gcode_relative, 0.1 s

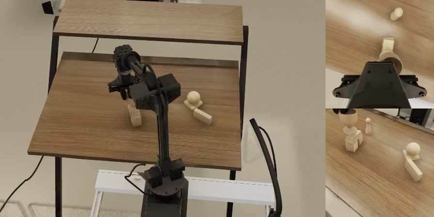R 258 129 125, -1 0 -100, 35 -94 0, 8. Camera -663 -49 1091, 67 5 -74, 7 -100 -1

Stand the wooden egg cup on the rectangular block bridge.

G91 G1 X0.0 Y0.1 Z-3.5 A0.0 B0.0 C0.0 S0.0
